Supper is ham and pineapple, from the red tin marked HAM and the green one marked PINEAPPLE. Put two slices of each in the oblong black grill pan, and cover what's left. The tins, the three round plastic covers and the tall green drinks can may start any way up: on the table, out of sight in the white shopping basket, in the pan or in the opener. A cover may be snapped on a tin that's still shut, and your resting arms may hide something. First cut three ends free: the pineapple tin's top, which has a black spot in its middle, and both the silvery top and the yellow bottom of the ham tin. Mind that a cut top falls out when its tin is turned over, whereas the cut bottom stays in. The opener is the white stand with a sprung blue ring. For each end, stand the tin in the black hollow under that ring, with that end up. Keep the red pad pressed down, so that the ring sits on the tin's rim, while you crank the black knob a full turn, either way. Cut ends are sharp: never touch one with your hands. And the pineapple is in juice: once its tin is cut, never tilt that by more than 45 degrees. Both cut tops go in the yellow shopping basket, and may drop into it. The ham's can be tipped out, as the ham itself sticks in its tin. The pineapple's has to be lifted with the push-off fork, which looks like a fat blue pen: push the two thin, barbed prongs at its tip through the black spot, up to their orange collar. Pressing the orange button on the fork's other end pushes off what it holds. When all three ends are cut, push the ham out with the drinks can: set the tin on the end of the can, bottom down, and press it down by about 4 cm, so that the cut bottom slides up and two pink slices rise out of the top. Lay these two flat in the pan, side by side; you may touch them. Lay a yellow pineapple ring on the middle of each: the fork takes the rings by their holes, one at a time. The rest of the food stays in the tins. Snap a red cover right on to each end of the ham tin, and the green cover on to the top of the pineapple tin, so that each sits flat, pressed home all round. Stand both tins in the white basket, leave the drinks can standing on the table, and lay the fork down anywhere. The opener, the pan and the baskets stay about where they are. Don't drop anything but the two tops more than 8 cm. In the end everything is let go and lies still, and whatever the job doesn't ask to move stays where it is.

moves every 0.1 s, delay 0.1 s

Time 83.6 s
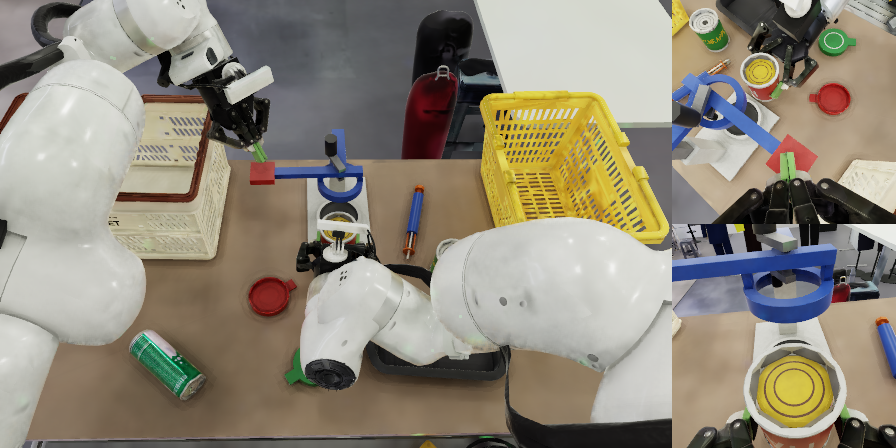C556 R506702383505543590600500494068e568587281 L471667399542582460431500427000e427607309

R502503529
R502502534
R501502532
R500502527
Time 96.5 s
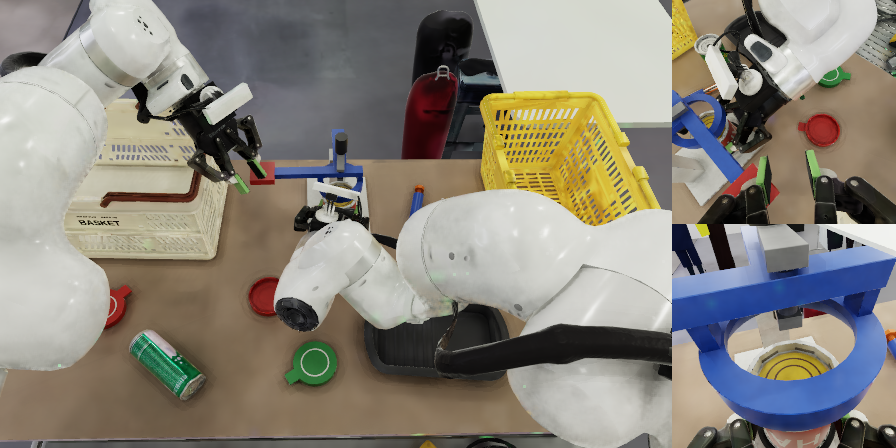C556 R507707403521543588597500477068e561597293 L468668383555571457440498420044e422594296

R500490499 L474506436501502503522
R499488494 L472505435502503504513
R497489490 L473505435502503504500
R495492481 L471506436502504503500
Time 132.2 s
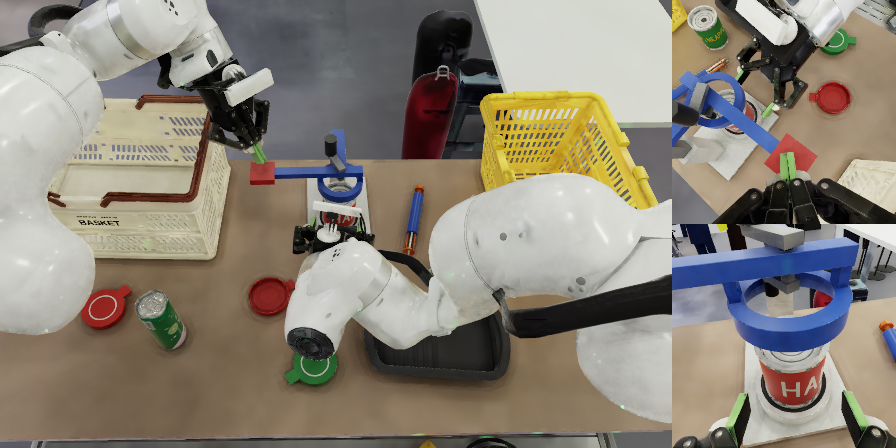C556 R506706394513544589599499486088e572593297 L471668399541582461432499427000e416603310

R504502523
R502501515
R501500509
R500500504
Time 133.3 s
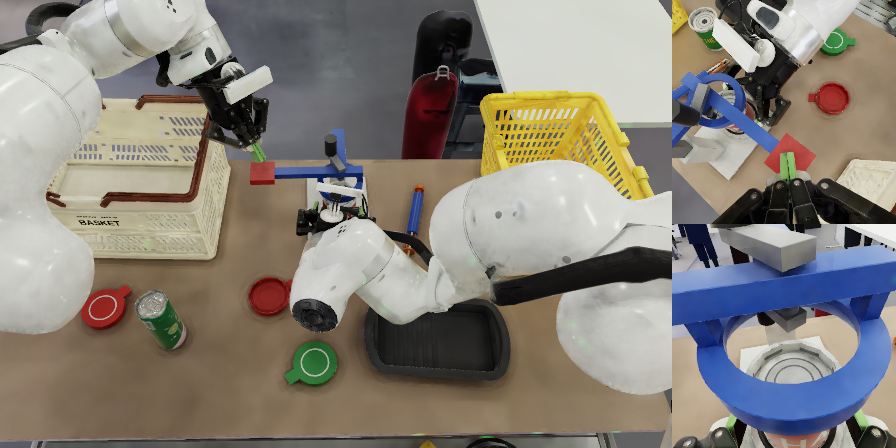C556 R507707404513544589599500486088e572597302 L471667399542582460432499427000e416602309

R501499499500500500460 L497491494502495501540
R501500499500500500460 L486487486504490504540
R500500500500500500460 L475487480505486507540
R500499500500500500460 L460492474506483508540
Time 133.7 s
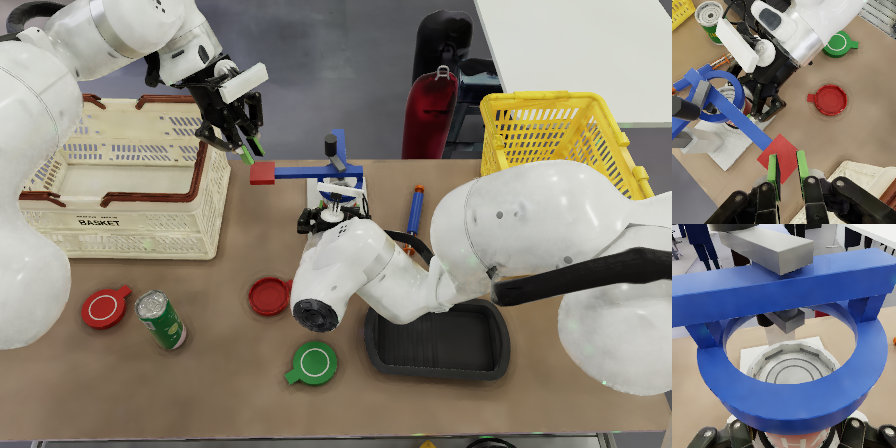C556 R507707403512544589599500486068e572596301 L467663396542585467440499420026e413595301

R500497500500500500460 L451497473506482508540
R500493499500500500460 L444502473506481509540
R500490499 L444503473505481509539
R499488495 L444502473504482510530
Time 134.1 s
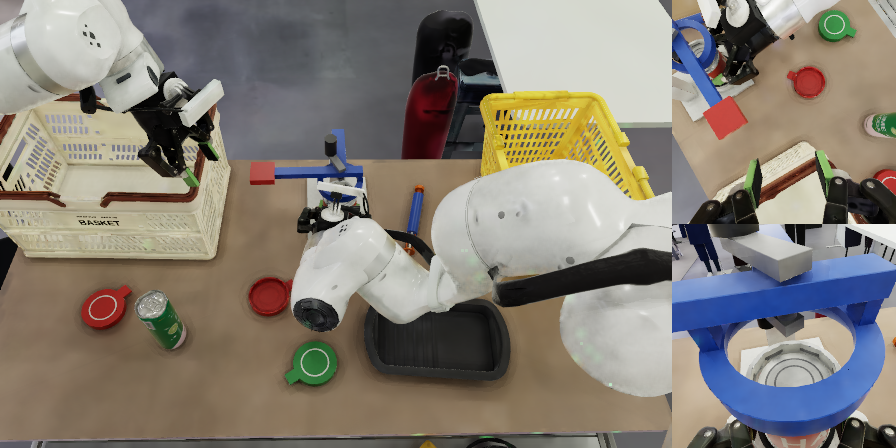C556 R507706403512544589599500486068e573596301 L446661384537592485464499407062e402581277

R498490491 L443502474504482510521
R497493480 L443501475503482510512
R496495474 L443502473502481510500
R495496466 L443502474501481510500
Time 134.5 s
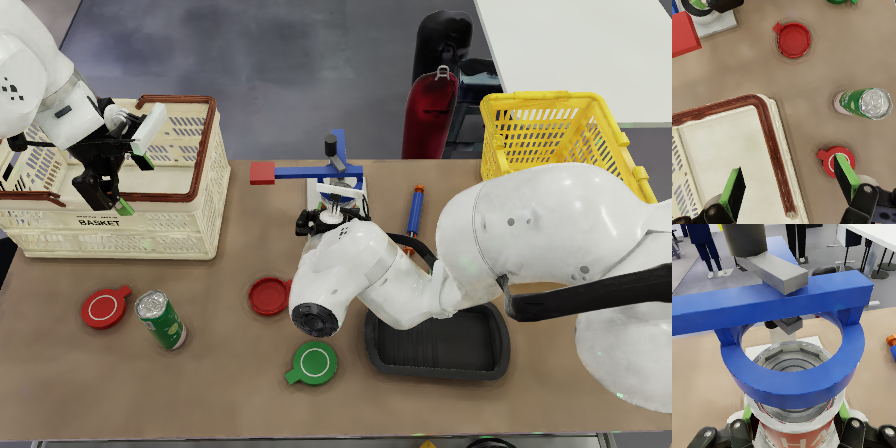C556 R506703398512545589599500487068e573593297 L423661373526597497490499400088e390577257

R494496463 L444501475501482510500
R503491463501503498490 L444501474500482510500
R511484466502505498490 L443501474499482511500
R525472472501507497490 L447508477499484510500
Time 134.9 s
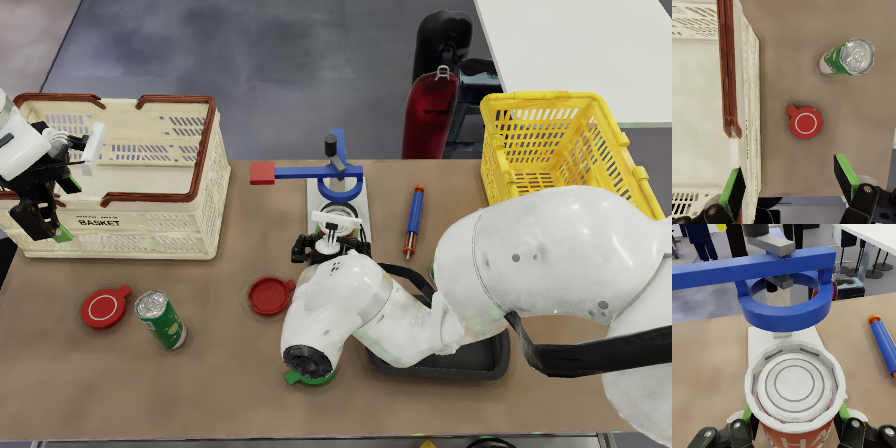C556 R506701383515544589599499484068e574588289 L399662361512599501518499402088e384578242

R535465476501508495490 L450514481499486508500
R545458480501510494490 L458531490499491505500
R547457480501511494490 L463542497499495503500e506497509
R548456480500511494490 L473549504e507495520
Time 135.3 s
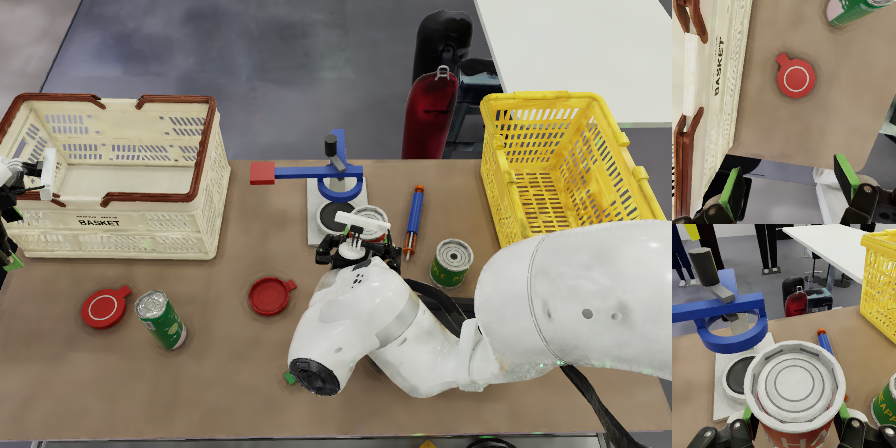C556 R522687374528541587596493472068e581580274 L379670353501600500535499406088e384579236

R547456481499511494490 L479548508500501501500
R549458483499510494490 L488532507
R551460487499509495490 L492519504
R555464494499507496490 L497505501
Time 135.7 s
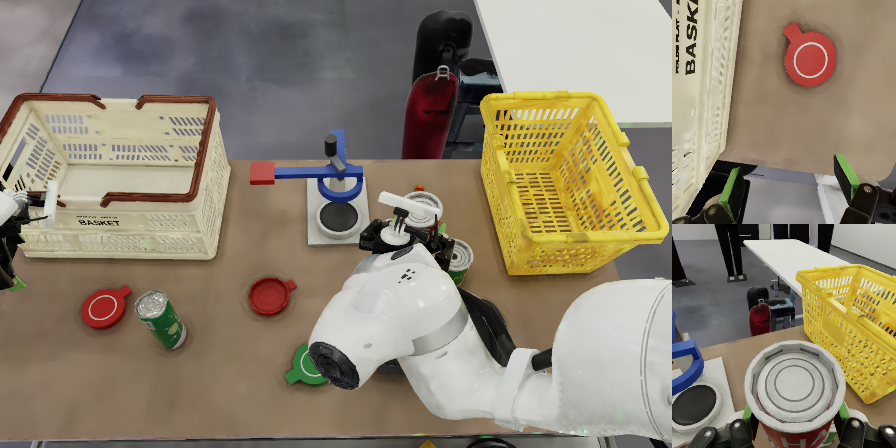C556 R543669368545538581589485457068e591576255 L371687355500600499535499406088e386577244

R556466500499506497490
R558469505499505497490
R559470508499504498490
R560471509499504498490
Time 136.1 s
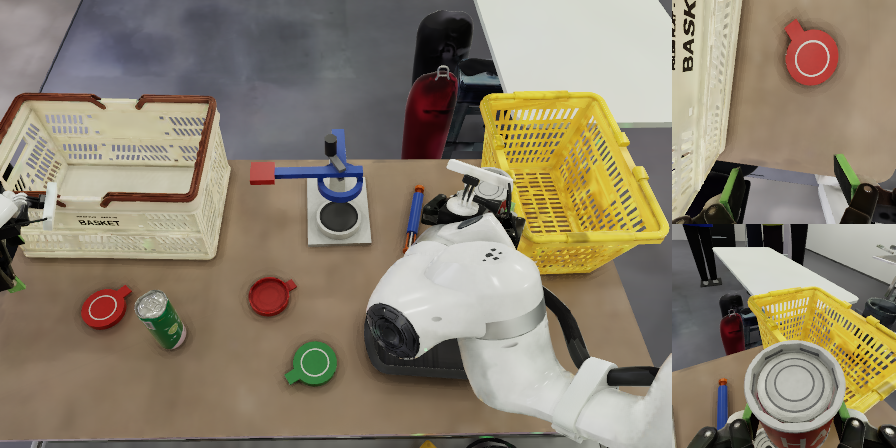C556 R567655370554536576584481449068e600576239 L371688355500600499535499406088e386577245

R561471509499504497490
R561477508499505496490
R561482507499506496490
R564490505499508496490
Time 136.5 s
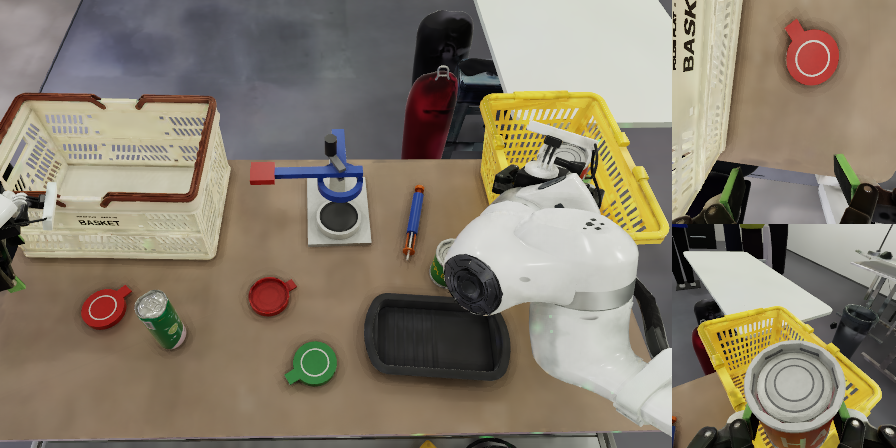C556 R594645374562535571579477443068e605579229 L371688355500600500535499406088e386577245

R564493505498508496490
R561496504496507494490e501498507
R559495505495507492490e501496511
R545496505488502485490
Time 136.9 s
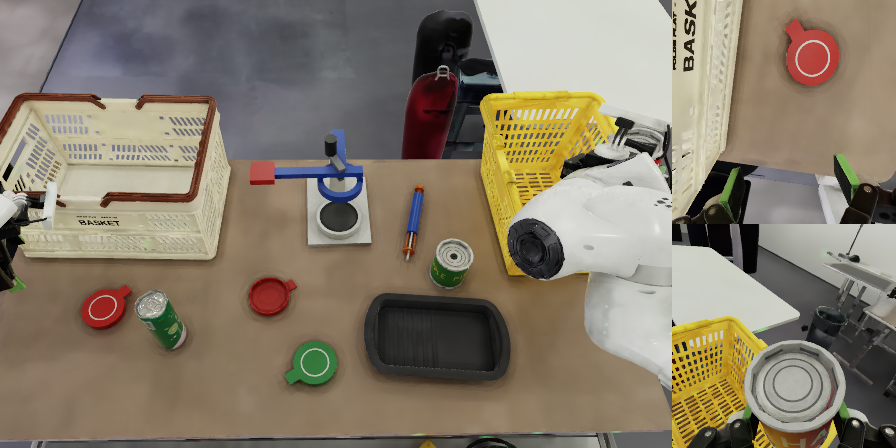C556 R621643376572532561569468435068e604579229 L371688355500600500535499406088e386577245

R534496506480497479490
R517496503471492472490
R509495502465490467490
R501497501461489466490
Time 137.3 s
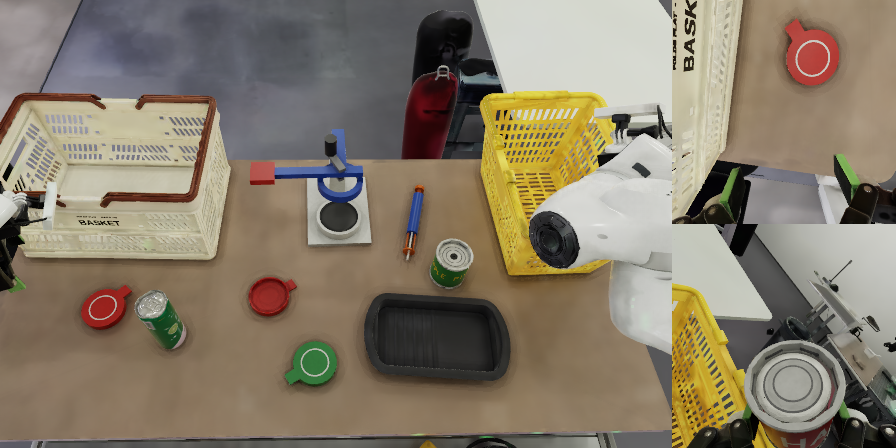C556 R633642378579524557553426458068e603578234 L371688355500600500535500406088e386577245

R500497501459489466490
R501497501459490469490
R501497501459491471490
R501497501463493474490
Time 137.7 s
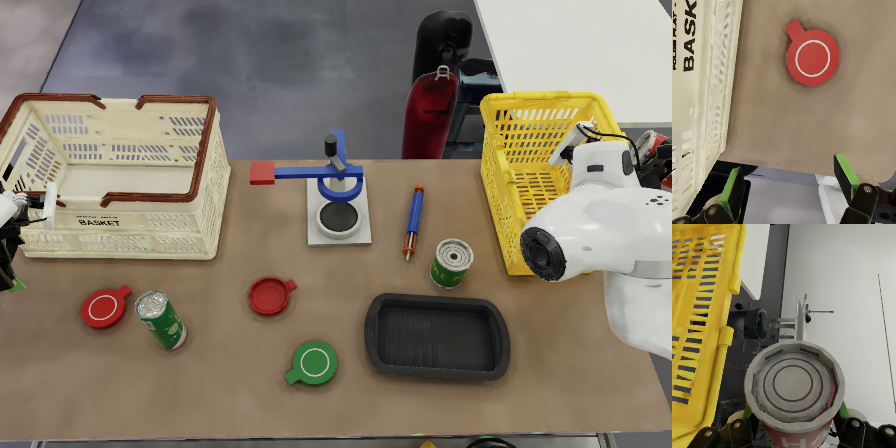C556 R633642378579518558508402519068e602577235 L371688355500600500535500406088e386577245

R500497501466493477490
R499497501476495484490
R500497501486498491490
R500496501494499496490
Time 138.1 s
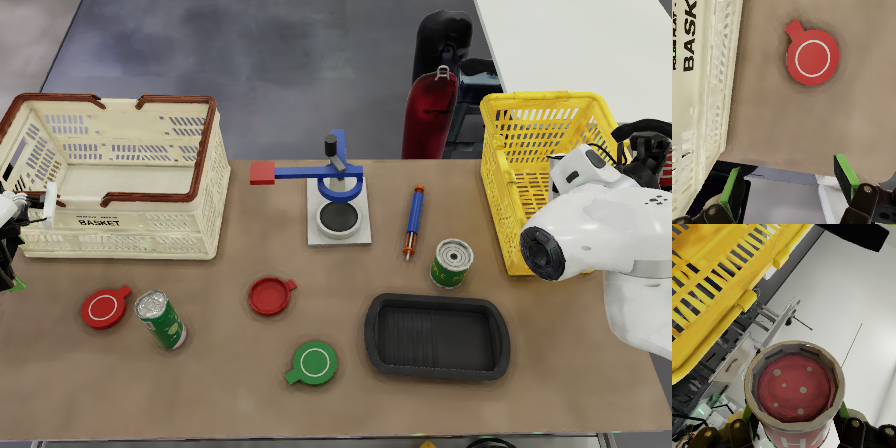C556 R633642378580518558477420556068e601577235 L371688355500600500535500406088e386577245

R500497500
R500497501
R500497500
R500498500
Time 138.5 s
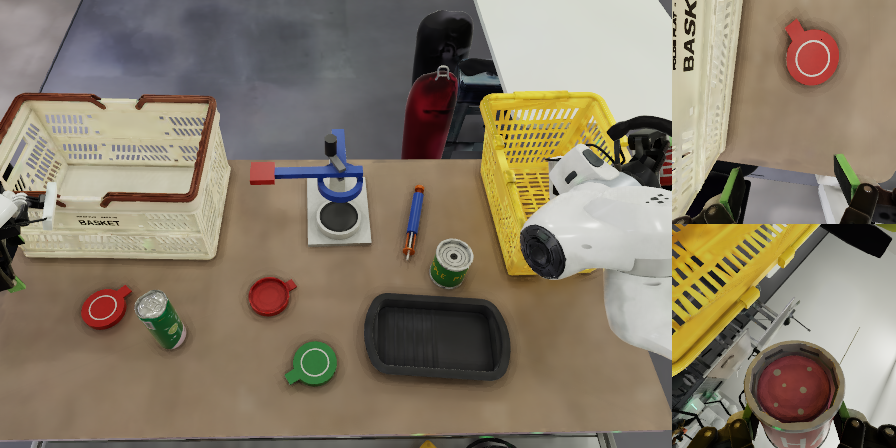C556 R633642378580518558475423558068e601577235 L371688355500600500535500406088e386577245

R500498500
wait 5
R500499500506501503490
R500499500511503507490
R500500500523505514490
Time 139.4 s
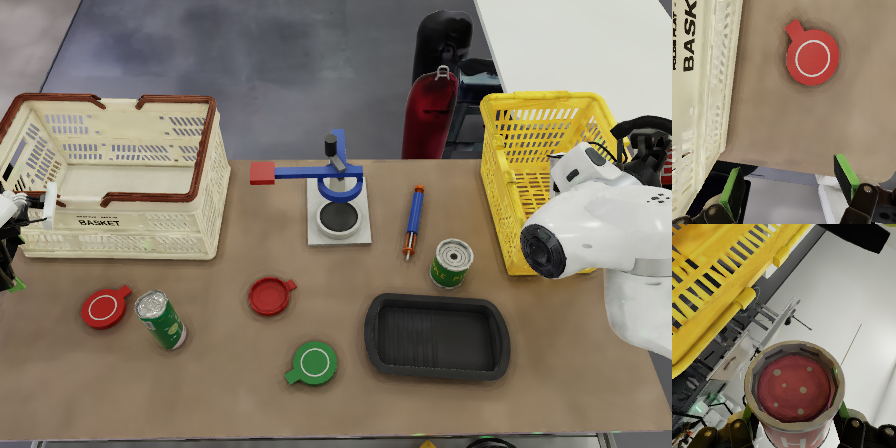C556 R633641378580518558479419554068e601577235 L371688355500600500535500406088e386577245

R499501501532507521490
R495501500537506524490
R492501499538506526490
R478499495532502523490
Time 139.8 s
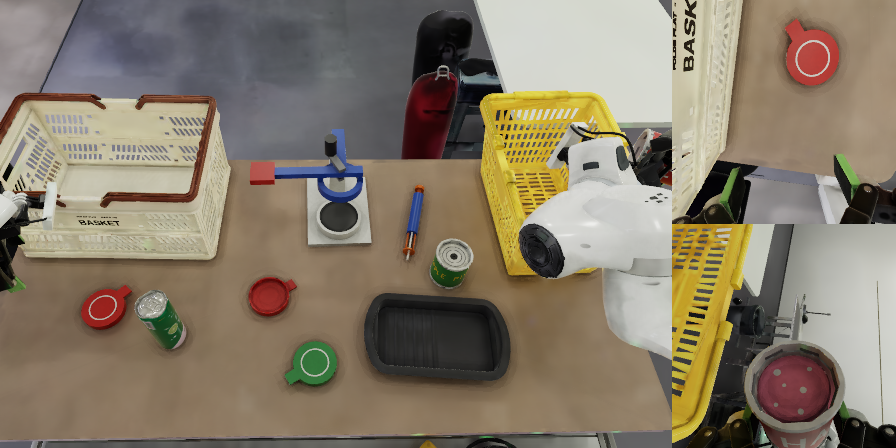C556 R632641378579518558514402511068e601577234 L371688355500600500535500406088e386577245

R466497491525499520490
R450495486517494516490
R444494485510492512490
R439494484508490511490
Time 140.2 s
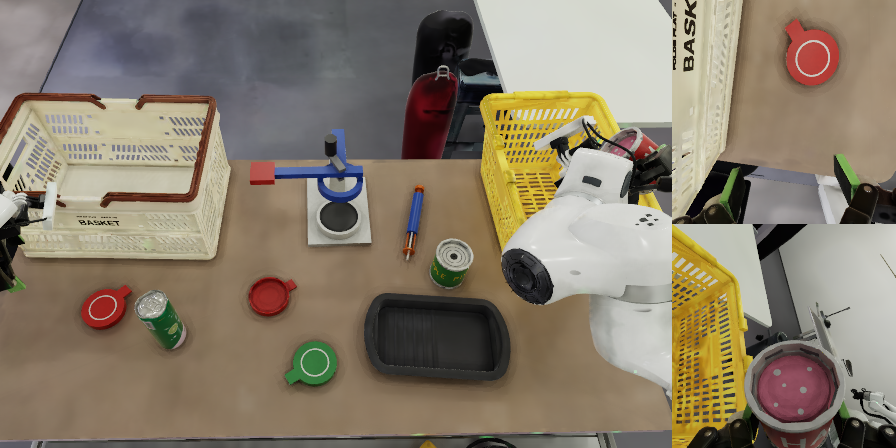C556 R616639374571520567543411482068e604580226 L371688355500600500535500406088e386577245

R439494484507491511490
R440496484506490512490
R440496485506491513490
R440501485506491513490
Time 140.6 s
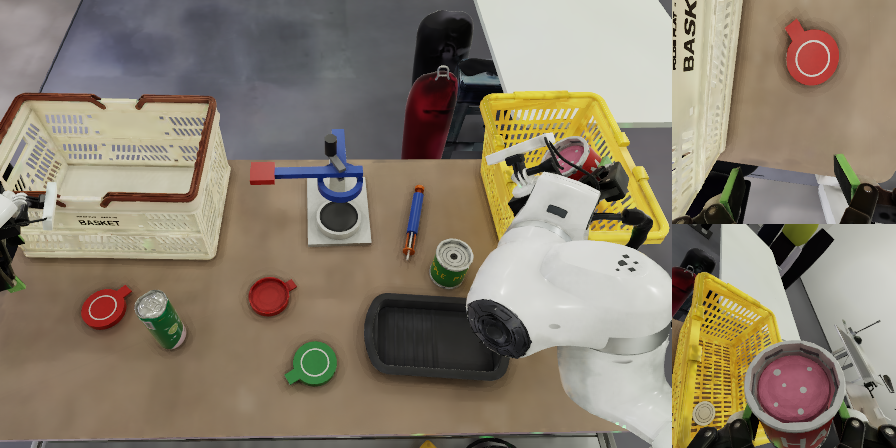C556 R590636366556525579560423481068e610585217 L371688355500600500535500406088e386577245

R439505485505491512490
R440510486504491512490e500500500
R440511486503492513490e497498503
R440514487502492513490
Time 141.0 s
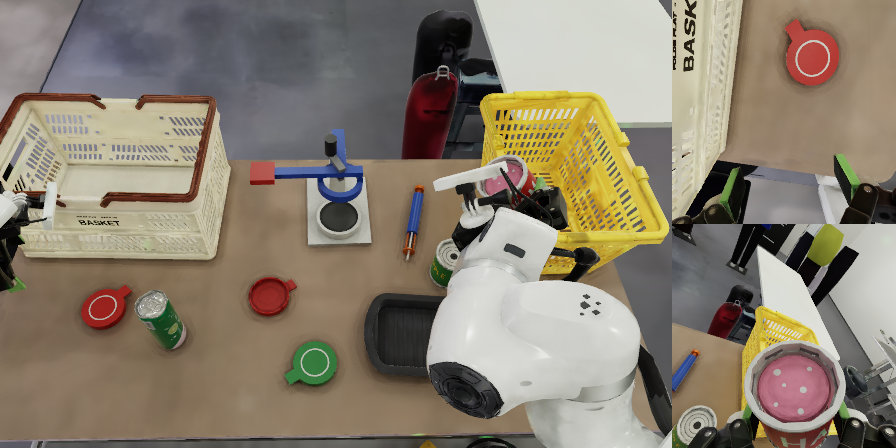C556 R564638359539528587576437486068e613586215 L371688355500600500535500406088e386577245

R439514487502492513490
R439514487502492513490
R439515486501492513490
R440518487500492513490
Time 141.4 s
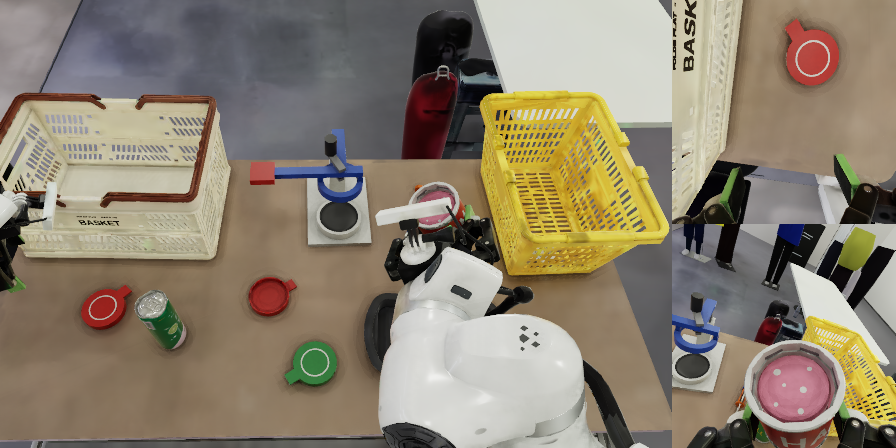C556 R538644352522532592588453495068e610583220 L371688355500600500535500406088e386577245

R441521488499492513490
R442525488499493512490
R443528489499493512490
R444530489499493512490
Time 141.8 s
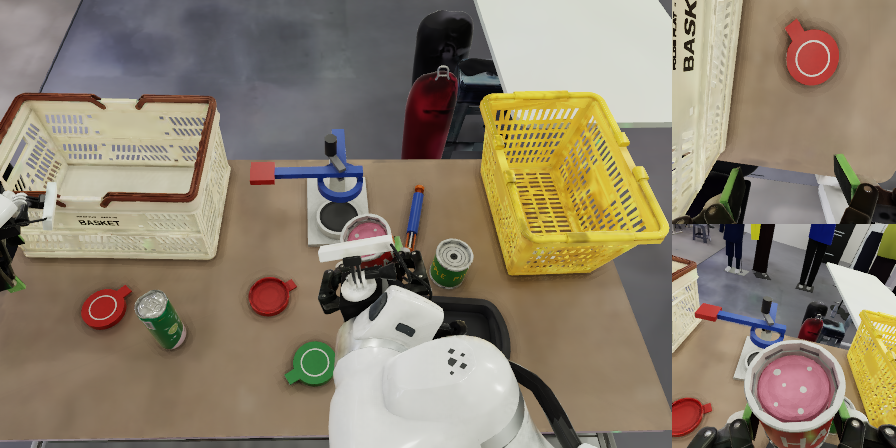C556 R514654344505537593595470507068e602579229 L371688355500600500535500406088e386577245

R444530490498493512490e471493533
R443530489497494512490
R442530489497494512490
R449527491498494510490
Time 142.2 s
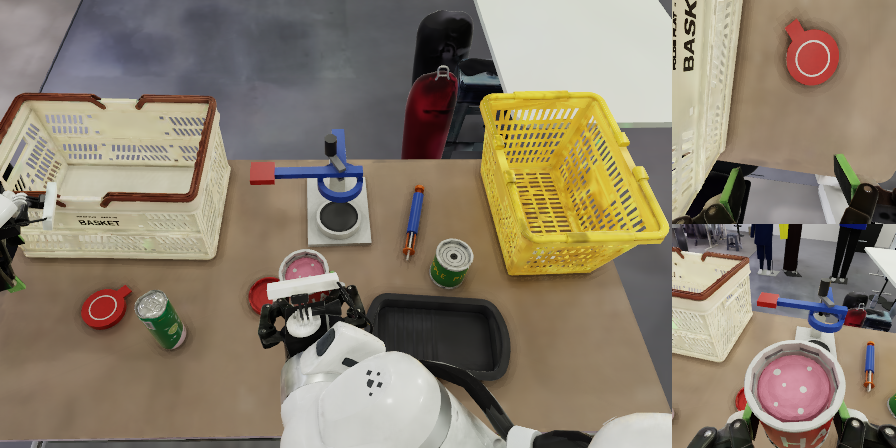C556 R490666337489541590598488518068e591577242 L371688355500600500535500406088e386577245

R456524493498495508490
R470515495498497506490
R480509496499498504490
R492503499
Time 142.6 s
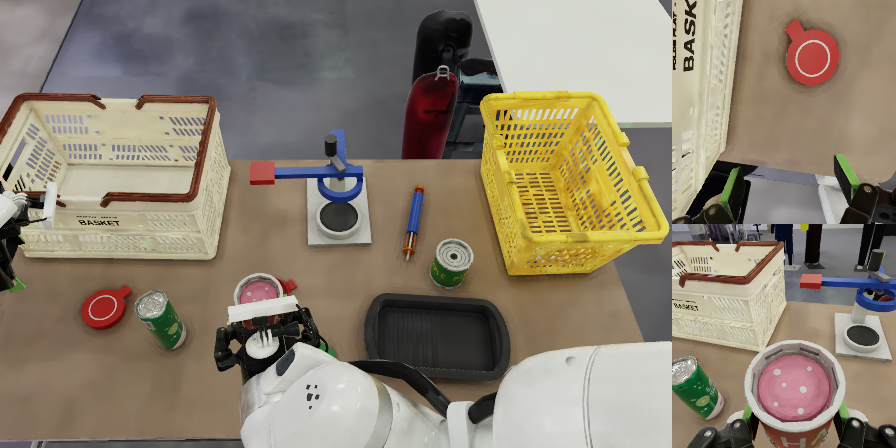C556 R475675334479543588597499524068e582577258 L371688355500600500535500406088e386577245

R497502499
hold
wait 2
R494501502
R489501503
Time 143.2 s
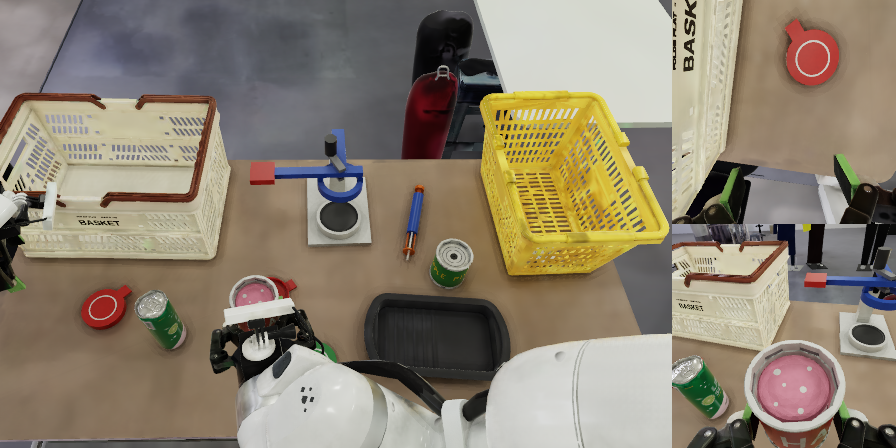C556 R473675333478543588597500525068e581578261 L371688355500600500535500406088e386577245

R476501506
R468500507
R462501508499500500490
R462501509
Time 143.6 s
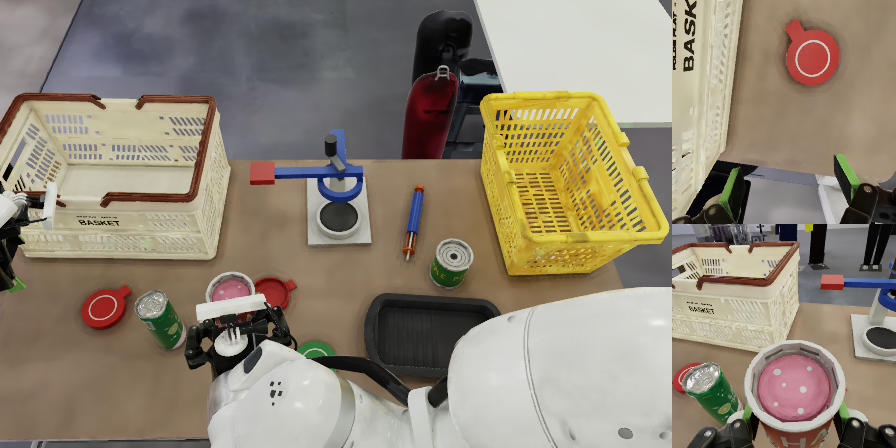C556 R463676335478543588597500525068e576581271 L371688355500600500535500406088e386577245

R462500509
R461500509499500499490
R461501508
R461500509
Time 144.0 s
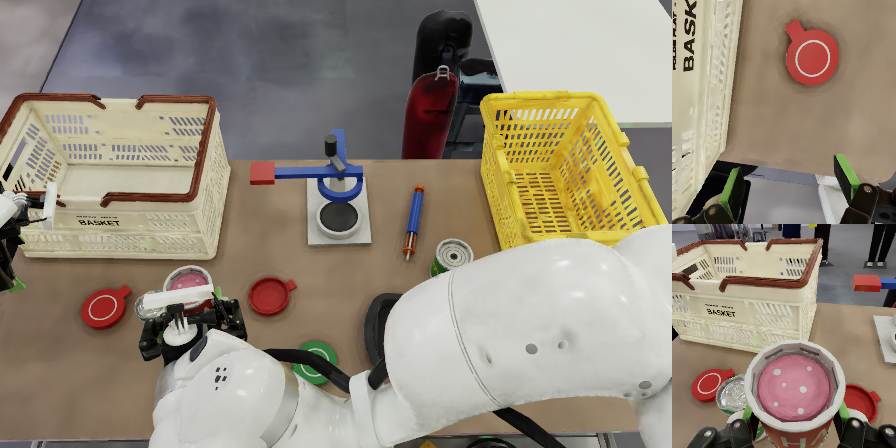C556 R447676338478545587597500525068e566589283 L371688355500600500535500406088e386577245

R463502508
R465503508
R474505506
R483507504
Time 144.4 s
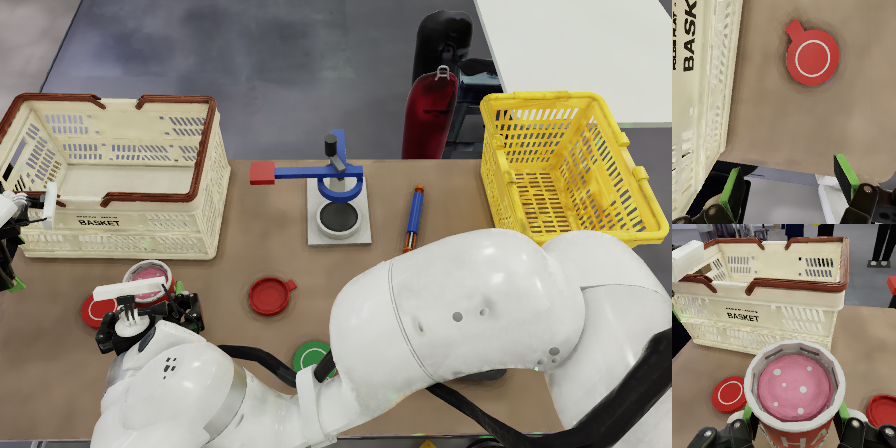C556 R433677340478545587597500524068e557598289 L371688355500600500535500406088e386577245

R493510501
R497510501
R499507501
R499504500
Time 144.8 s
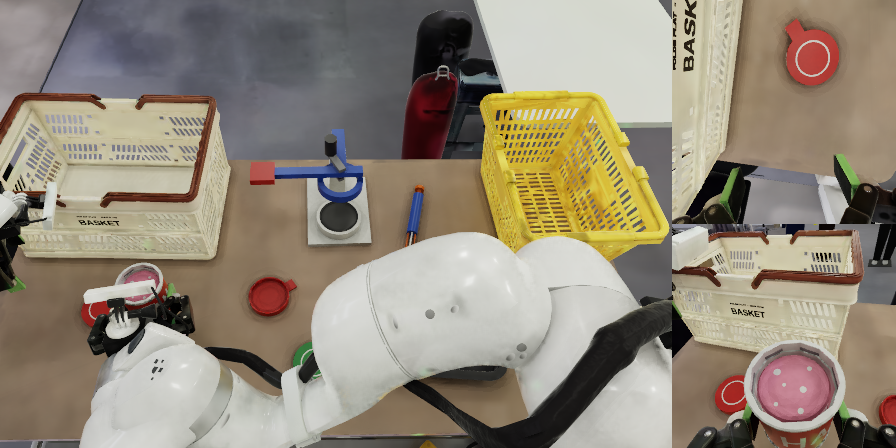C556 R430681341478545587597500524068e553602291 L371688355500600500535500406088e386577245

hold
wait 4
R500502500
R500504500
R500506500
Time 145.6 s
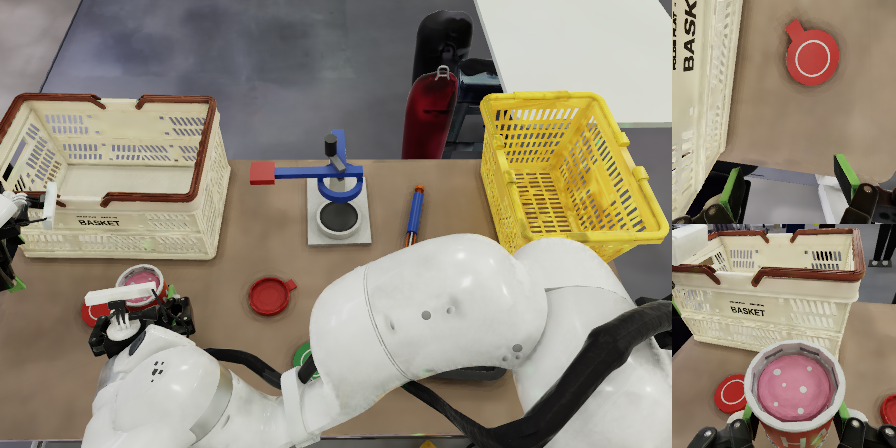C556 R430682341478545587597500524068e553602291 L371688355500600500535500406088e386577245

R500507500
R500509500
R500509500
R500510500
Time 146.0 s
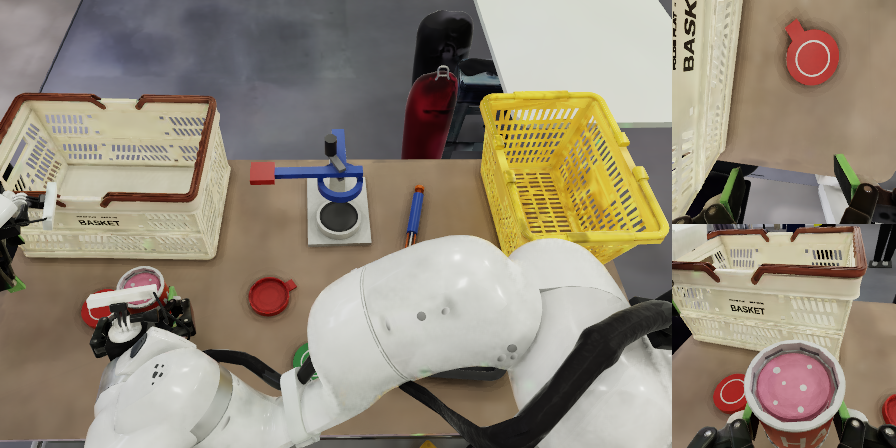C556 R430683341478544587597500525068e552603291 L371688355500600500535500406088e386577245

R501510500
R501512499
R501511499
R501510499
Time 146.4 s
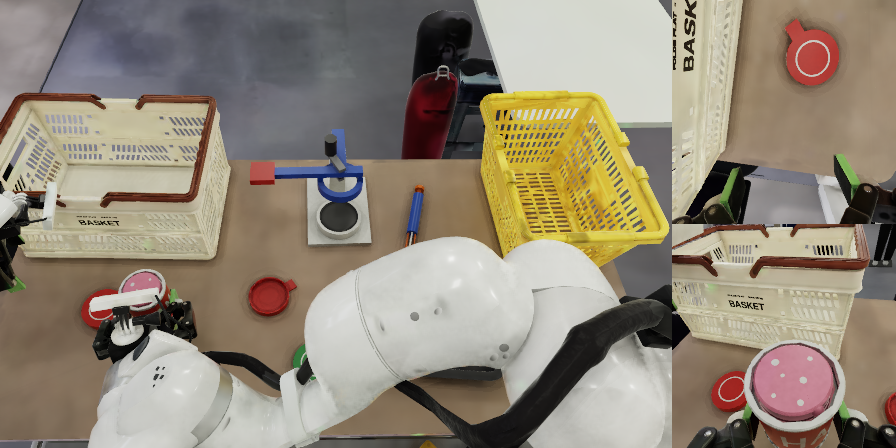C556 R429686341478544587597500525068e551604292 L371688355500600500535500406088e386577245

R501511499
R501512499
R501511499
R501510499
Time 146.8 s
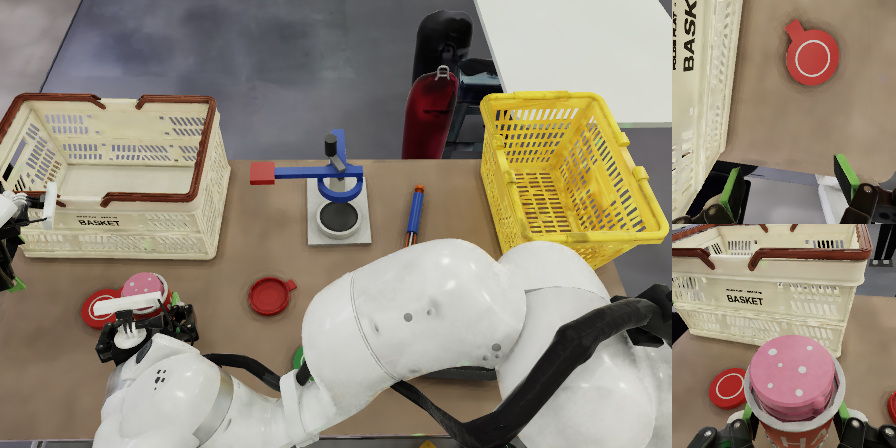C556 R429689341478544587597500525068e550605292 L371688355500600500535500406088e386577245

R501510500
R501511500
R501510499
R501509499
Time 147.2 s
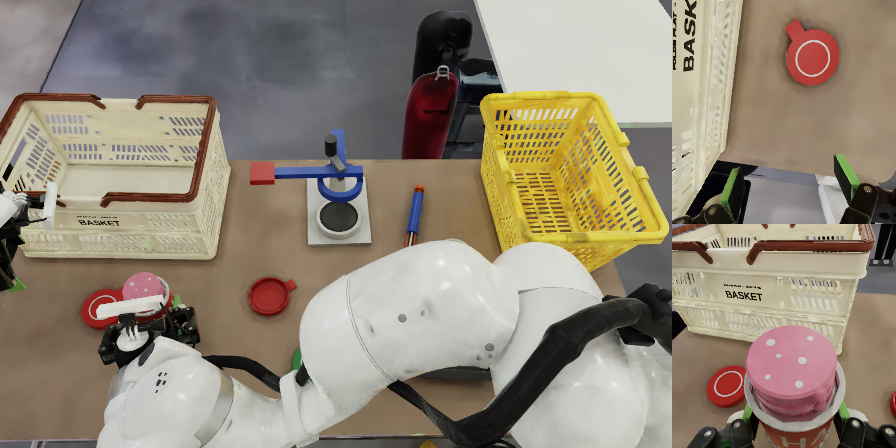C556 R429691341478544587597500525068e550606292 L371688355500600500535500406088e386577245

R501509499
R501509499
R500500500500500500490
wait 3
R501499499
R501498499498500500490
R501491499
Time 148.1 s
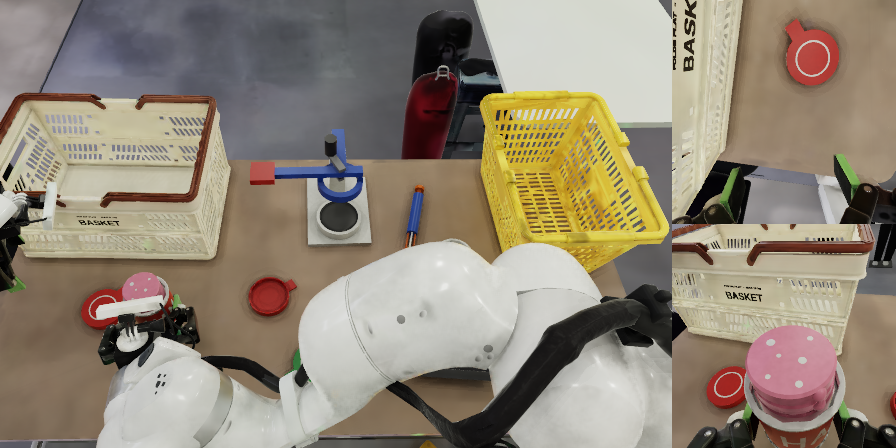C556 R429691341478544587597500524068e550606292 L371688355500600500535500406088e386577245

R502485499497500499490
R502477499
R502475498
R506469498
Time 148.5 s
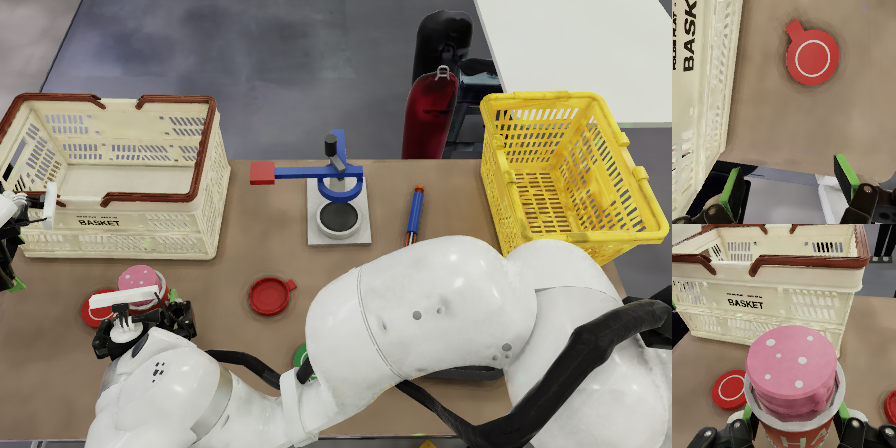C556 R429684341479546586597500524068e552603291 L371688355500600500535500406088e386577245

R510467497499502500490
R522465494499504500490
R530468490500504499490
R538485485
